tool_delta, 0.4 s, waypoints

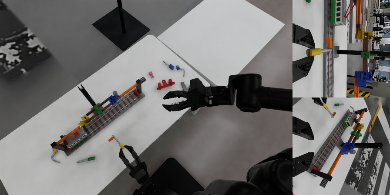R 90 782 307, -81 57 13, 16 1 99, 28. L -116 970 116, -59 23 77, 80 2 60, 16. Camera 1053, 0 92 39, 100 0 0

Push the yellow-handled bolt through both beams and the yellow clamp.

R500500500500500500501 L551503487481516509484
